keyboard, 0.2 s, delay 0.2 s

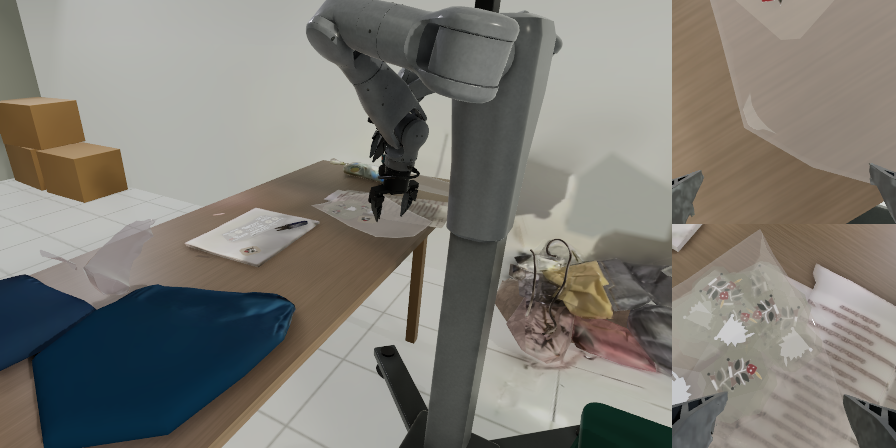R 123 340 1354, -43 90 -2, -9 -2 100, 55. L 154 438 1074, -9 98 15, 87 1 49, 81. Camera 510, 0 39 92, 100 -1 0

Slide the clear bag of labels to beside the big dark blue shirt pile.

R> d10 r2 w9 e2 j1 L> d8 f1 w7
